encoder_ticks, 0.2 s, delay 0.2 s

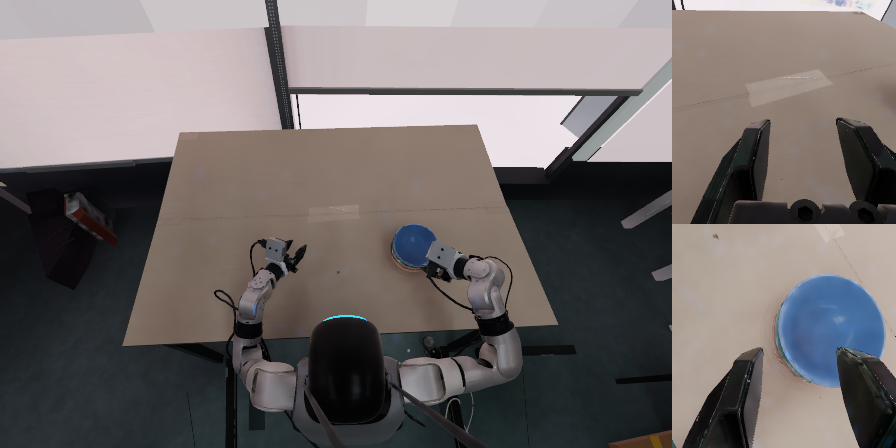R joints -22 -75 -18 -18 22 49 71, 284 -224 180, 48 47 -73, 84 -50 23, 41. L joints -28 32 9 -21 -42 56 -10, 367 118 117, 81 -51 -30, -47 -86 19, 40. Camera -31 33 975, 47 -3 -88, -4 -100 1
1795,1200,1843,1841,2295,2600,2851,41,1728,2416,2145,1814,1571,2690,1940,40

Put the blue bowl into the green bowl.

1800,1199,1832,1845,2297,2603,2857,41,1728,2416,2145,1814,1571,2690,1940,41
